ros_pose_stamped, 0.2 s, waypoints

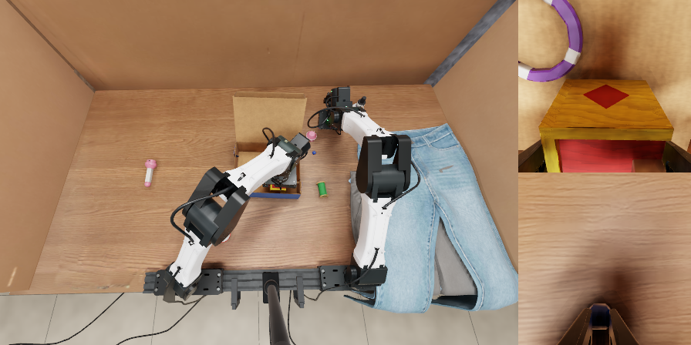R 570 -250 17, 50 -4 -86, -7 -100 0, 11. L 305 -38 44, -1 0 -100, -7 -100 0, 62. Camera 43 25 826, 36 0 -93, -3 -100 -1
right_pose: {position: {x: 0.5695, y: -0.2498, z: 0.0170}, orientation: {x: 0.965, y: -0.034, z: 0.261, w: 0.010}}
right_gripper: {position: 0.0105}
left_pose: {position: {x: 0.3046, y: -0.0380, z: 0.0443}, orientation: {x: -0.999, y: 0.034, z: 0.006, w: 0.002}}
left_gripper: {position: 0.0622}

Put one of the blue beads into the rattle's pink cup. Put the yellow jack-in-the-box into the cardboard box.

right_pose: {position: {x: 0.5693, y: -0.2499, z: 0.0165}, orientation: {x: 0.965, y: -0.031, z: 0.260, w: 0.008}}
right_gripper: {position: 0.0000}
left_pose: {position: {x: 0.3058, y: -0.0371, z: 0.0829}, orientation: {x: -0.999, y: 0.033, z: 0.003, w: 0.003}}
left_gripper: {position: 0.0775}
